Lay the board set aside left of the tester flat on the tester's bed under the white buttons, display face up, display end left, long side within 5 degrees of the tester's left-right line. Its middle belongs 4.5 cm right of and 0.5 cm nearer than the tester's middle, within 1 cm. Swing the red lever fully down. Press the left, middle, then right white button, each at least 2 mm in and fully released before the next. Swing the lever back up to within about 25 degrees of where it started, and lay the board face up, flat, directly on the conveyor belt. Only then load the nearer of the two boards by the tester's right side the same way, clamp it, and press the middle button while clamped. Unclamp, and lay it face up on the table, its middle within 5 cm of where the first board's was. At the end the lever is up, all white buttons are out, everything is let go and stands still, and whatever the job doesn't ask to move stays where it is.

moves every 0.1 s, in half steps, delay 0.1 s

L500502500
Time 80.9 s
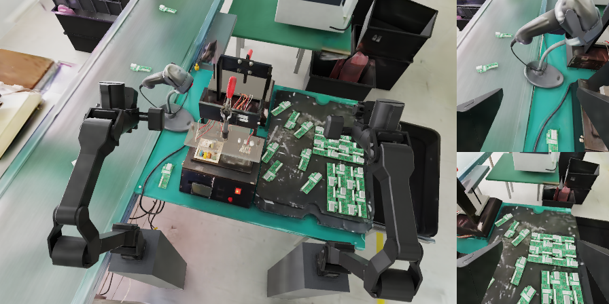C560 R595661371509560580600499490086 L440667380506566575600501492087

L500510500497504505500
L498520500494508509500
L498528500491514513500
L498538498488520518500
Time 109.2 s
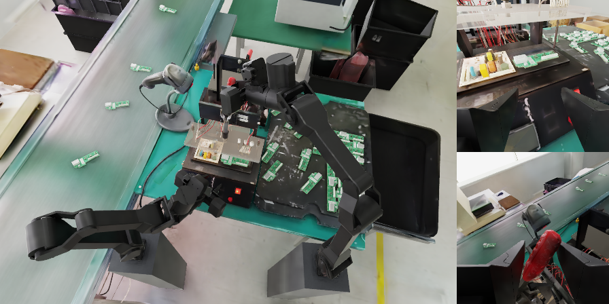C560 R503639382429538559569519570035 L497707341557537573579500439051

R491494472520488484500
R493496476517490485500
R495498476517492485500
R493500474520490484500
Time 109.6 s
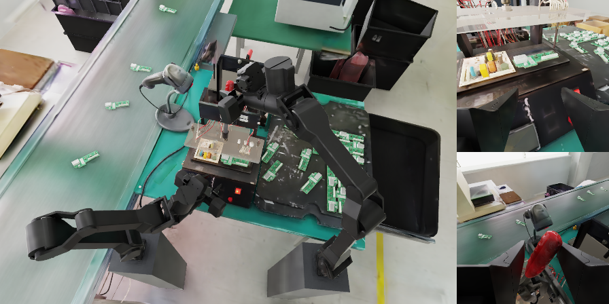C560 R501638377429538559565504576035 L497707341557537573579500439051

R494502478517492485500
R494504478519490486500
R493506474520490484500
R494504478517492485500
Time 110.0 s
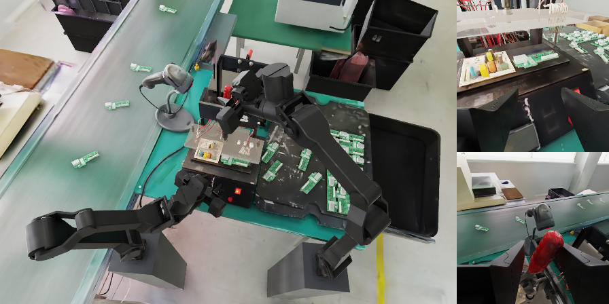C560 R500638373429538559560488580035 L497707341557537573579500439051

R494508478517490485496
R495510474520490484500
R494510478517490485500
R494512480520490484500
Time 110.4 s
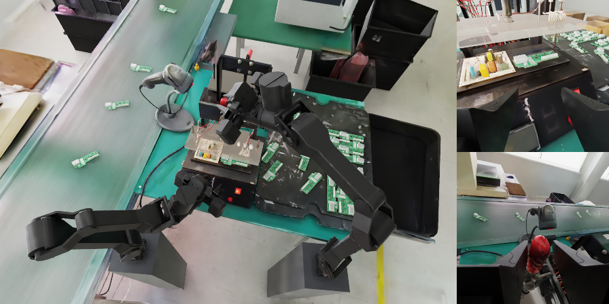C560 R498640367429538558550469581030 L497707341557537573579500439051

R496514479522490484500
R494514480517492485500
R495516483517492485500
R496518481520490484500
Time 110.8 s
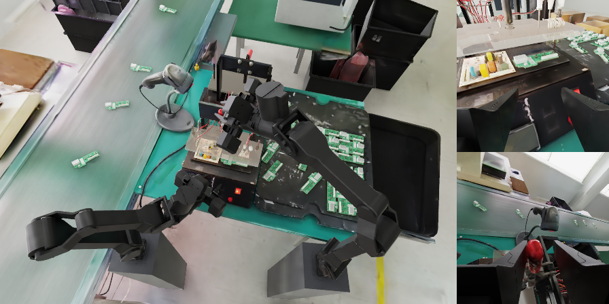C560 R497643363428538558541456580030 L497707341557537573579500439051

R497518485517492485500
R496520487517492485500
R496522487520490484500
R496518487519490486500
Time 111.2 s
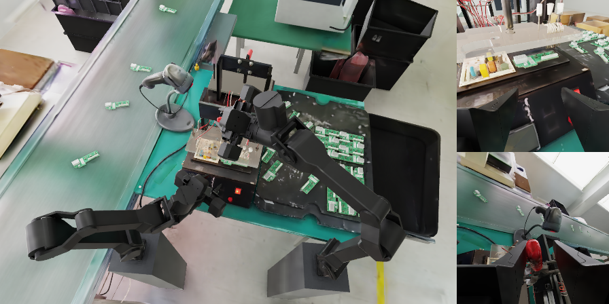C560 R497647360428538558529441575030 L497707341557537573579500439051

R498522491520492484500
R498524491520492484500
R497522493517492485500
R499522494517490485500
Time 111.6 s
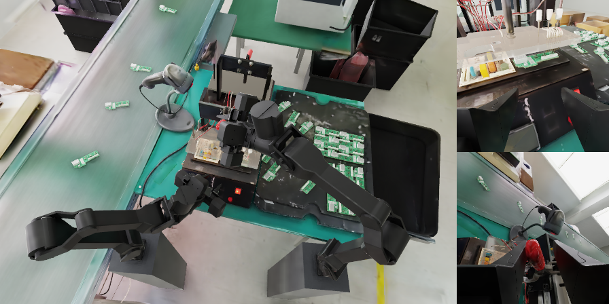C560 R496651358429538559519430569030 L497707341557537573579500439051

R499524494520490484500
R499522496517492487500
R498526498519490486505
R498528500520490484505
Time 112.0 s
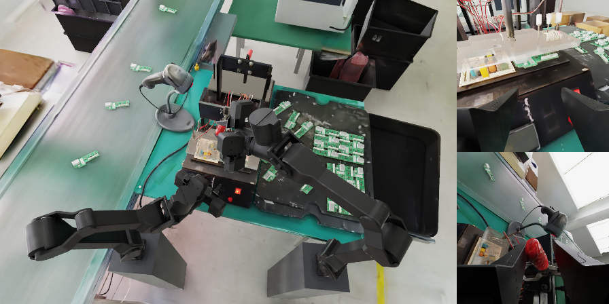C560 R496656357429538559506420560032 L497707341557537573579500439051

R500524502517492485500
R500524502517490485500
R501528506520490484500
R501524506519492486500
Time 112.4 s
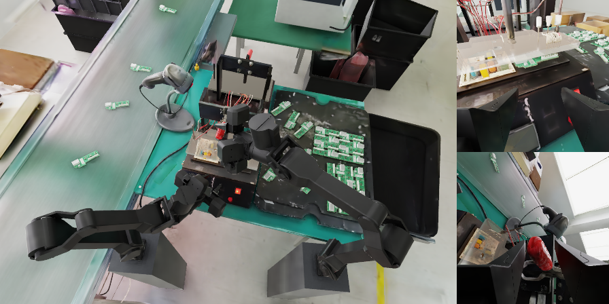C560 R496660358429538559495413550034 L497707341557537573579500439051

R499524506517490485505
R500528508520490484505
R500524508518490483500
R502526513518490483500
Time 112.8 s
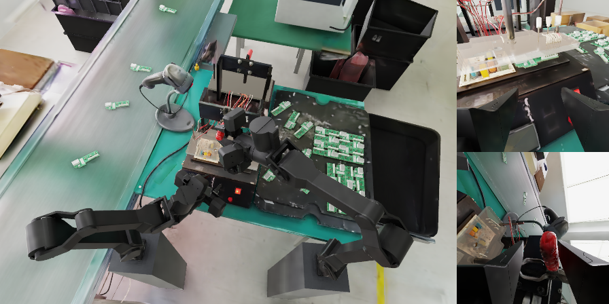C560 R497665360429537559480408534039 L497707341557537573579500439051

R503524515520490484500
R502524513517492485500
R501514506508496491500
R502508502
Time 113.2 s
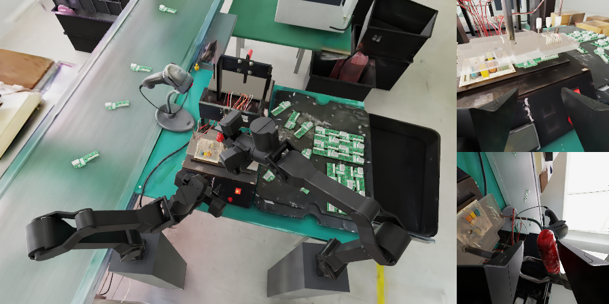C560 R497668361428537559471407523039 L497707341557537573579500439051

R504494489486506507512
R507480475476510516512
R530464463483508513506
R548452455495502505500
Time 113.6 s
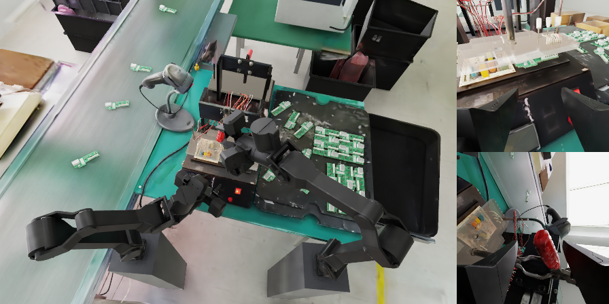C560 R499664357428538559480408534052 L497707341557537573579500439051

R535472470500500498460
R510494490500500498460
R498502500500500500464
R500502500500500500486
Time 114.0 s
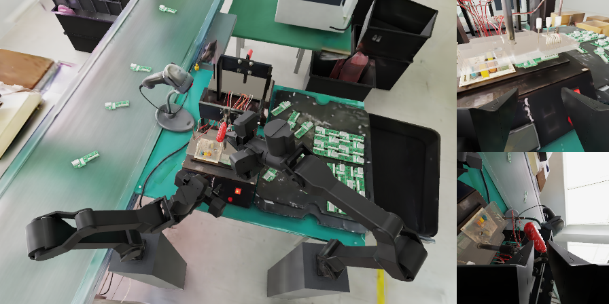C560 R504660354429538559479408533000 L497707341557537573579500439051

hold
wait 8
R502520511495506497500
R509568535484524487500
R521622555474542476500
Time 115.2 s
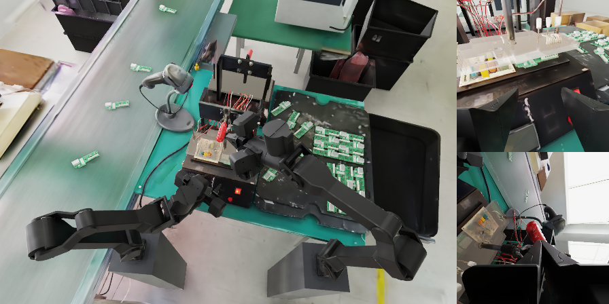C560 R504663355431540560478409536000 L497707341557537573579500439051

R537650559473552470500
R543638548478548469500
R533590527486534479500
R516538511496514491500
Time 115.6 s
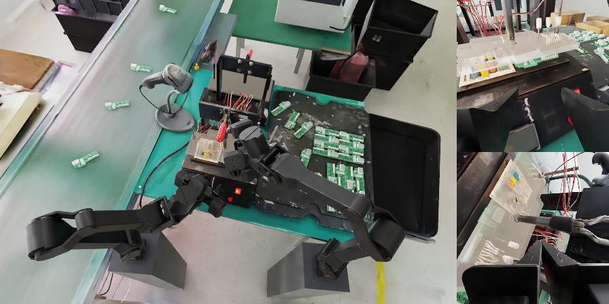C560 R512690365463562569477421557000 L497707341557537573579500439051

R504508503
hold
hold
hold
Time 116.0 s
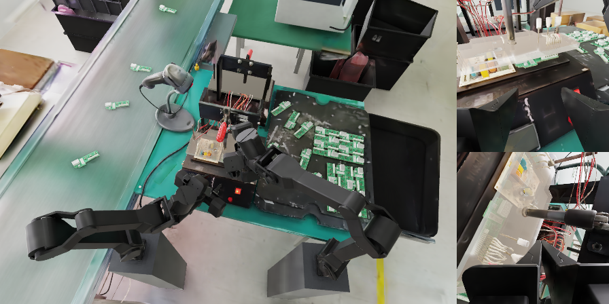C560 R513692366466563570477422559000 L497707341557537573579500439051

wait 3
R500512498
R498522500
R500532500
R500530500
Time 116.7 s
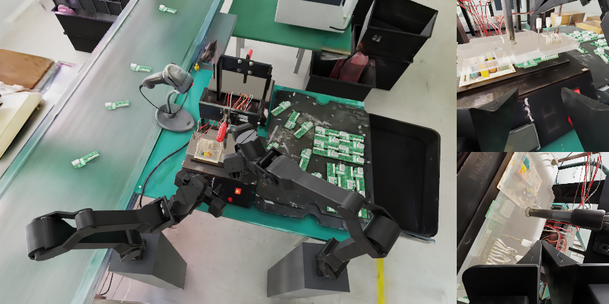C560 R513696366466563570477422558000 L497707341557537573579500439051

R498516500
R500510500
R500506498
R502508500
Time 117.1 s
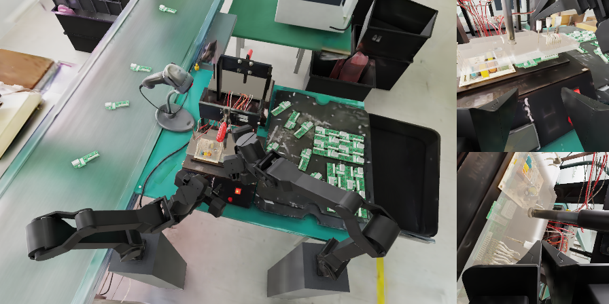C560 R513696366466561571478421557000 L497707341557537573579500439051

R502486500
R500466498
R511474494
R524486495
R532500494
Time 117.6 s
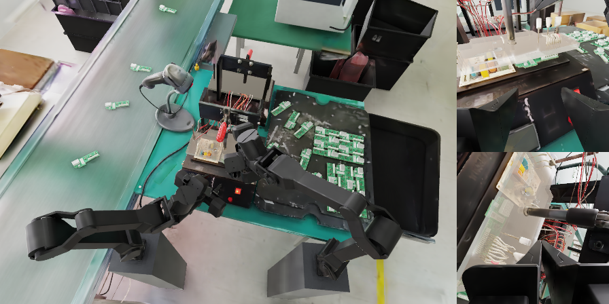C560 R515693365466563570477423559000 L497707341557537573579500439051

R523498497
R511502498
R502504500
R500514500
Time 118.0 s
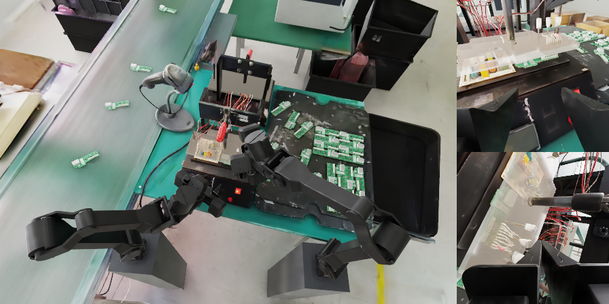C560 R518694365466563570477422559000 L497707341557537573579500439051

R500524500
R500528502
R500518502
R500508500
